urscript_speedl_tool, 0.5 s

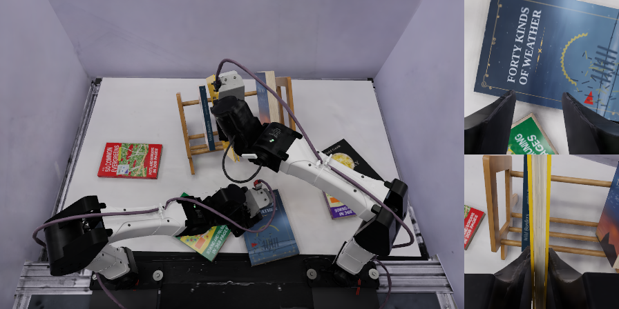R -16 651 492, -28 42 86, 95 -1 31, 12. L 50 877 309, 67 67 32, 42 0 -91, 48. Camera 953, 0 86 51, 100 0 0

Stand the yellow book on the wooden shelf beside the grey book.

speedl(in_tool([-0.041, -0.004, 0.097, 0.00, 0.00, -0.01]), a=5) # right
rq_move(255) # right
speedl(in_tool([0.000, 0.000, 0.000, 0.00, 0.00, 0.00]), a=5) # left
rq_move(119) # left
